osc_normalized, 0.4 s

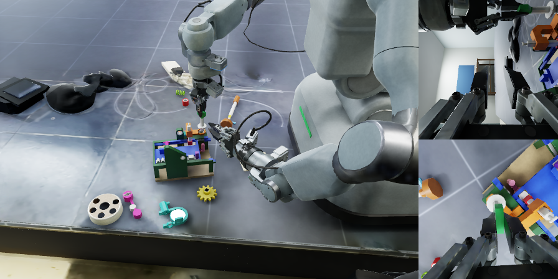R 380 -101 160, 0 1 -100, 55 83 0, 11. L 349 58 227, 62 -79 0, 0 0 -100, 20. Camera 368 863 873, -1 -76 -65, -100 2 0

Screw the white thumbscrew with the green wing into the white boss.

[0.013, -0.009, 0.004, -0.007, -0.007, 0.003, 1.00, 0.000, 0.000, 0.000, 0.000, 0.000, 0.000, 0.61]
